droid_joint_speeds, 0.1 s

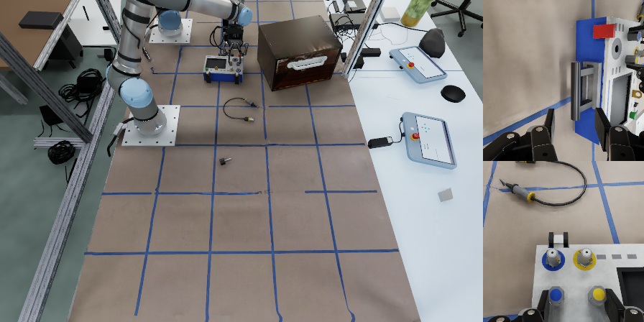R joints 130 -57 88 -94 -116 141, 402 -7 82, -6 -59 -81, -100 8 1, 56. L joints -73 -88 -139 -63 50 29, 353 165 98, -5 -71 -71, -5 -71 71, 43. Camera 436 -1136 1006, 0 49 -87, 100 -1 0

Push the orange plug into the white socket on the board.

[-0.01, -0.02, 0.02, -0.02, 0.01, -0.02, 0.20, 0.00, 0.00, 0.00, 0.00, 0.00, 0.00, 0.52]
